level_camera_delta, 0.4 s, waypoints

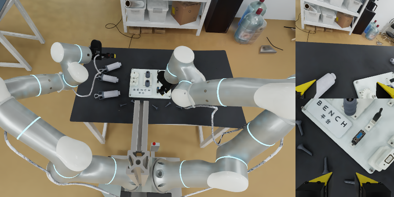R 128 907 558, -14 99 5, 76 8 64, 31. L -238 843 804, 50 66 56, 87 -35 -35, 85. Camera 1034, 2 87 49, 100 -3 0

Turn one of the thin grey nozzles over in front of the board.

R460525456496487485500
